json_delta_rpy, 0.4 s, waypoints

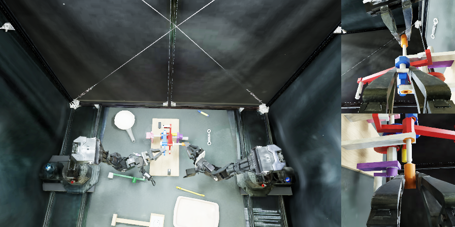R 137 -92 132, 70 70 -12, 16 0 99, 15. L 107 23 135, 35 -94 5, 11 -2 -99, 13. Camera -218 11 1249, 43 -1 -90, 2 -100 2

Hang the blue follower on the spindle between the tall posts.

{"right": {"position": {"x": -0.8, "y": -0.2, "z": 0.3}, "grip": 0.00}, "left": {"position": {"x": 2.5, "y": 0.9, "z": -5.0}, "rotation": {"roll": 0.7, "pitch": 0.4, "yaw": 0.5}, "grip": 0.00}}
